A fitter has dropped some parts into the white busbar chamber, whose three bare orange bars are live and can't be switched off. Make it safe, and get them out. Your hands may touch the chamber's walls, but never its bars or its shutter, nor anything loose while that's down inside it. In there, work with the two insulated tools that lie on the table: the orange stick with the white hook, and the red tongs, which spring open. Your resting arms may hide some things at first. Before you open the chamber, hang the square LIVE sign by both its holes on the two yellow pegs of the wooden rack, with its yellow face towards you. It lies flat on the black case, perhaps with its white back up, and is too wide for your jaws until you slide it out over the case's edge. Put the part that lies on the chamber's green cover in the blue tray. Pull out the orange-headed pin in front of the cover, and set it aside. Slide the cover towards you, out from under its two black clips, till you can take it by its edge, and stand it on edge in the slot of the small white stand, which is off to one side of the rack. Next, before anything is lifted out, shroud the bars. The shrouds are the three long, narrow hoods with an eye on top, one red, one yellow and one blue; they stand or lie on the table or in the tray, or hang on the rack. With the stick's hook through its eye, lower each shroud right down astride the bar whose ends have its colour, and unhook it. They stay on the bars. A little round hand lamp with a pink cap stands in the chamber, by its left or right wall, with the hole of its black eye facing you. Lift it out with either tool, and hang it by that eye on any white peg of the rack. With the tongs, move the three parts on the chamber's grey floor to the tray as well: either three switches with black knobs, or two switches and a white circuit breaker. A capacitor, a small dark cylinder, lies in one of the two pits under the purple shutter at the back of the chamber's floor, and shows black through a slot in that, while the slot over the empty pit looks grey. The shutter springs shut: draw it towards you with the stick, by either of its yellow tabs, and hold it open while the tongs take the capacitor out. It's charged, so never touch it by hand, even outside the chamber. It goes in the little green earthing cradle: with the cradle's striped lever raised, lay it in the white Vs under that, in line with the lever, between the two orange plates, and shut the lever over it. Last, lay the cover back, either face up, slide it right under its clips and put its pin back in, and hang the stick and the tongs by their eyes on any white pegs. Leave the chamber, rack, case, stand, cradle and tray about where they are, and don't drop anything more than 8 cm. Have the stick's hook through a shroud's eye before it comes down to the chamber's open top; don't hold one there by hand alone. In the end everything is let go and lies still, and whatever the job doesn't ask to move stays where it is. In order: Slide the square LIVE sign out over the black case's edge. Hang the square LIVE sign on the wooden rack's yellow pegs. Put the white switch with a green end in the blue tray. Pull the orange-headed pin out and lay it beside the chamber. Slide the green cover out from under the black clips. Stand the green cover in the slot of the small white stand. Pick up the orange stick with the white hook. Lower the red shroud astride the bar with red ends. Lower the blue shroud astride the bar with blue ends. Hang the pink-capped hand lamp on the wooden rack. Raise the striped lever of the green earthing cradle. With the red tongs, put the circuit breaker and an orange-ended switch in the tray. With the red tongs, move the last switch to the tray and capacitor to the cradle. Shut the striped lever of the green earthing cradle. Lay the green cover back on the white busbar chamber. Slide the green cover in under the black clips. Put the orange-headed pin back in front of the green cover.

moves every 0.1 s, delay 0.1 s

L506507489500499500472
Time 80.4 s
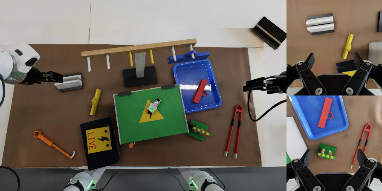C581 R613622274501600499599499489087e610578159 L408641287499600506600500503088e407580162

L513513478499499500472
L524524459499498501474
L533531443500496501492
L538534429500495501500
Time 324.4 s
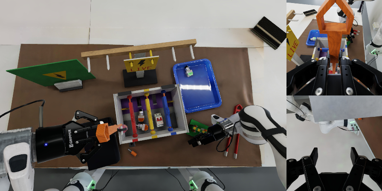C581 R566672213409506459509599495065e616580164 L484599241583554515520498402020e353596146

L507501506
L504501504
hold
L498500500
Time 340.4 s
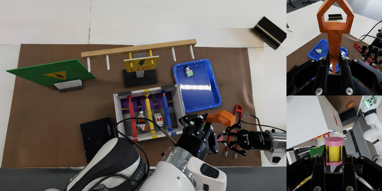C581 R587649228409541503484470406030e608577124 L555605249564554554566499425020e419578150

R443475566511517505490 L410509481501507499490
R439473566510518505490 L412509481501507499490
R440472565510518505490 L413508482501507499490e411513482
R443471565510519506490 L414508482501507498490e413519481
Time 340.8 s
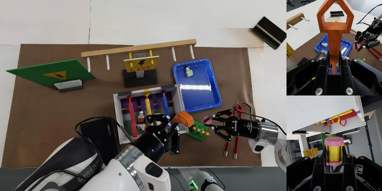C581 R572643247409536521471481406030e606576125 L530606249566555552563499422020e395577147

R444470566510519506490 L415508481501506498490
R446472567510519506490 L416508480500506498490
R446475570511518506490 L417508479499507498490
R446478573511517506490 L418507480499507498490
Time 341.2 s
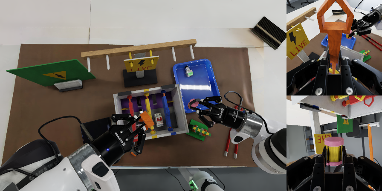C581 R554633265413528541455490411030e604576126 L505606249567554551560500420020e374583142

R450484572509515506490 L418507480500507497490
R455488570508514505490 L419506480500507497490
R468495564505510504490 L424506480501506497490
R479500558502507503490 L430506481501506497490
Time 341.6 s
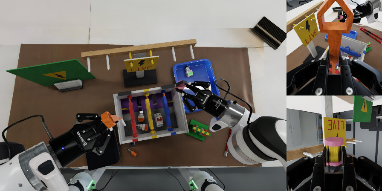C581 R539626282419519556443498418030e603576136 L480607248569554547557499418020e355594136

R489504548500505503490 L443505482502505497490
R494505540500504502490 L454506484502504498490
R495505531499504502490 L467506486502504498490
R496505524499503501490 L476506488502503499490
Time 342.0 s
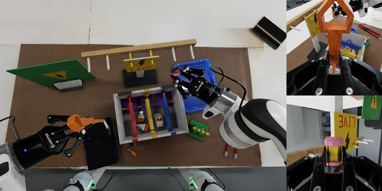C581 R536625294420517558441498419030e604576148 L462607246572553544553498416020e344605129

R496505517499503501490 L483506491e486521491
R496506511 L487505492e489518492
R497507508 L492505492
R497507506 L495505492
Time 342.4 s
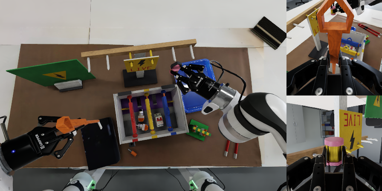C581 R535624298420516558441497420030e604577151 L457607245573553544552498415020e341610127

R497507506 L498505491
R497508506 L499504491
R496507505 L499504491
R497504504 L498504491
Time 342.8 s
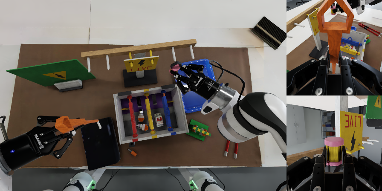C581 R535626298421517559440497420030e604577152 L456608245573553544552498415020e340610127

R499502503 L498503492
R501500502 L498502494
R502498501 L498501497
R502498500
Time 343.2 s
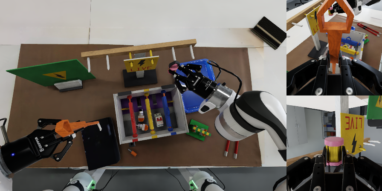C581 R534627299422517560439496421030e604577153 L456608242574552543551499414020e339612126

R501498499 L500501502
L501500503
L501500503
L502499503
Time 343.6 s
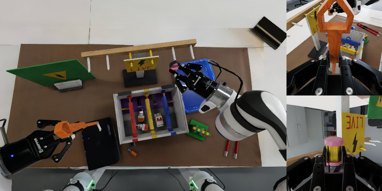C581 R535626300422516560439497421030e604577154 L455609242574552543551499414020e338614126

L502499503
L502499503
L502499503
L502499503
L502499503
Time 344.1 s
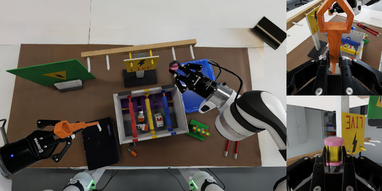C581 R534626299422516560439497421030e604577154 L455609242574552543551499414020e338614126

L502499503
L502499503
L501499503
L501499502
L500499502
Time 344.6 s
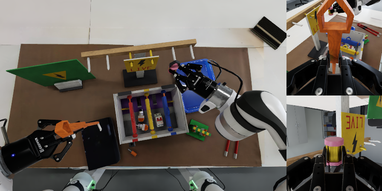C581 R534626299422516560439497421030e604577154 L456609243574552543551499414020e338613126

hold
hold
hold
hold
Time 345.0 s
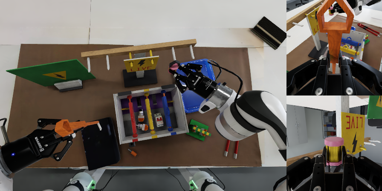C581 R534626299422516560439497421030e604577154 L456609243573552544552499414020e339613126

hold
R501500499502500502490
R501500500504501505490
R501501500505500506490
R501503500505500506490
R501503500504499505490
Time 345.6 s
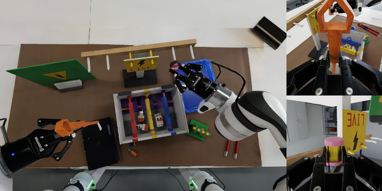C581 R535626300422510562438497422030e604577154 L456609243573552544552499414020e339613126

R500503501503499504490
R499503501502499503490
R499503502
R499504502
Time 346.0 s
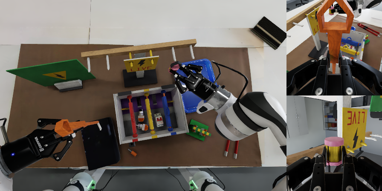C581 R535626299422505562438498422030e604577154 L456609243573552544552499414020e339613126

R499504502
R499504503
R500504503
R500503504
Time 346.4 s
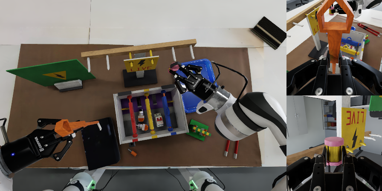C581 R535626299421505561438497421030e604577154 L456609243573552544552499414020e339613126

R500503504
R500501504
R500500503
R499498502
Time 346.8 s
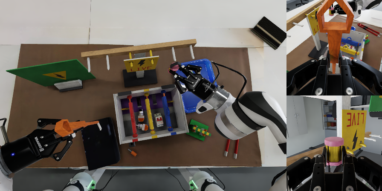C581 R535627299421505561439497421030e604577155 L456609243573552544552499414020e339613126

R499498502
R498497502
R498498502
R499500501
hold
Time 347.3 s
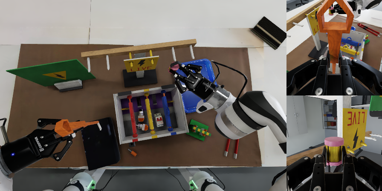C581 R535626300421504561439497421030e604577155 L456609243573552544552499414020e339613126

hold
hold
R500500502
R500500503
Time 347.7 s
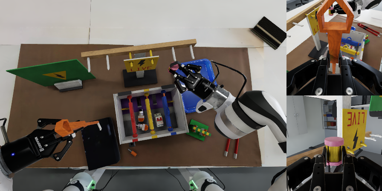C581 R535627300421504561439497421030e604577155 L456609243573552544552499414020e339613126

R500500504
R499501505
R499501505
R499501506
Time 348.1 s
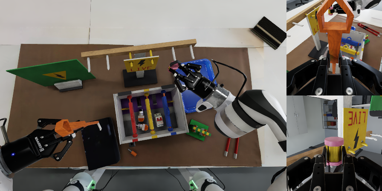C581 R535626301421504561439497421030e604578156 L456609243573552544552499414020e339613126

R500501506
R500501506
R500502506
R500502505
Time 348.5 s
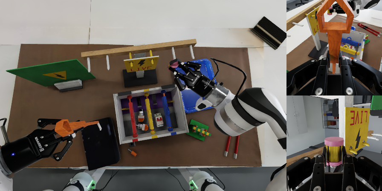C581 R534626302421504561439497421030e604578157 L456609243573552544552499414020e339613126

R500502505
R499502505
R499502505
R499502505
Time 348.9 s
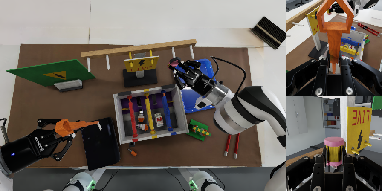C581 R534626304421503561439496421030e604578159 L456609243573552544552499414020e339613126

R499503506
R499503507
R499503508
R498503509
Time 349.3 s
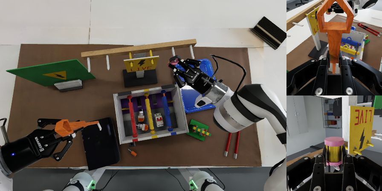C581 R534626306421503562438496421030e604579161 L456609243573552544552499414020e339613126

R498503509
R497503509
R497503509
R497504509499499497490
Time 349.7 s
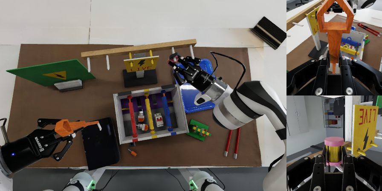C581 R534626308422502562438496422030e605579163 L456609243573552544552499414020e339613126

R497504506499499497490
R498504503499499497490
R498504500499499497490
R498504498499499496490
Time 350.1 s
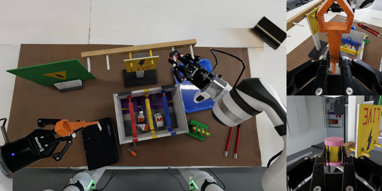C581 R534626311422502562438495422030e605580165 L456609243573552544552499414020e339613126

R498504498499499496490
R498504498500499496490
R498503498
R498502498
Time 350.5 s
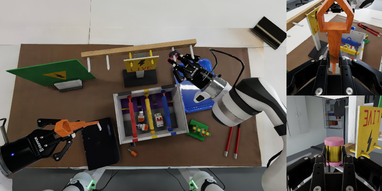C581 R534626311422504562438497422030e605580165 L456609243574552544552499414020e339613126

R498501498
R499500499
hold
hold
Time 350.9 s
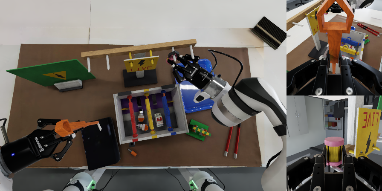C581 R533627310421505562438498421030e604580165 L456609243574552544552499414020e339613126

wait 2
R501502499
R501504499
R501504499499500501526
R501503499499500501526
R500503499499500501526
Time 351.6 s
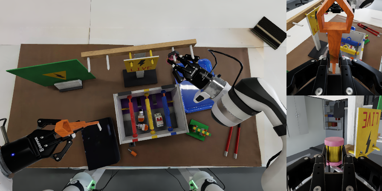C581 R533627310422505562438498421033e604580165 L456609243574552544552499414020e339613126

R500503499499500501519
R500503499500500501507
R501503499
R501503499
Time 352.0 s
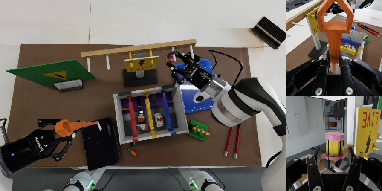C581 R533627310421505562438497422055e604580165 L456609243574552544552499414020e339613126

R501502499
hold
hold
R500498499
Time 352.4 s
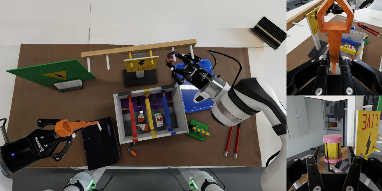C581 R533628310421505562438497421055e604580165 L456609243574552544552499414020e339613126

hold
hold
hold
hold
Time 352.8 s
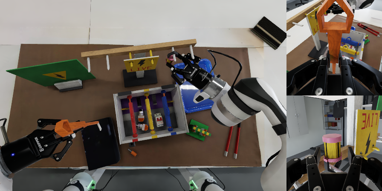C581 R533628310421505562438496421055e605580165 L456609243574552544552499414020e339613126

hold
hold
R507499494
R514499488
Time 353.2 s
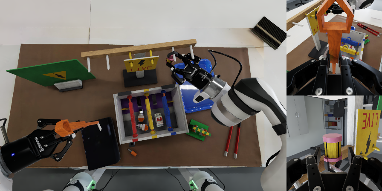C581 R533628310421504562438497421055e605580165 L456609243574552544552499414020e339613126

R522498482
R527496475
R528494461
R527494448
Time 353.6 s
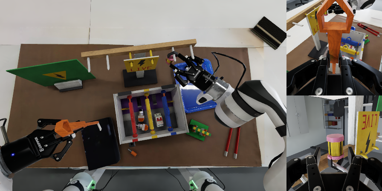C581 R539629307421503562438496422055e605579161 L456609243574552544552499414020e339613126

R532505436499495495460
R538516429498491492460
R548531428498485489460
R555541431496481488460
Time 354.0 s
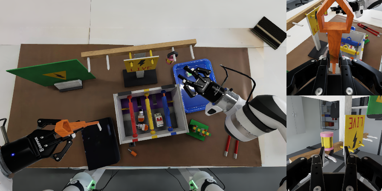C581 R547631294418506557442501418032e606577151 L456609243574552544552499414020e339613126

R558547434495479487475
R558550438495479487485
R556550441495479486494
R554550442496479486500
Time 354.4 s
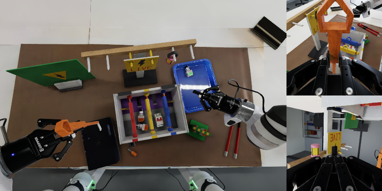C581 R567646273409518537464506407000e610576146 L456609243574552544552499414020e339613126

R553552445496478485500
R554554447496478485500
R556557449496478485500
R558557451497477485500
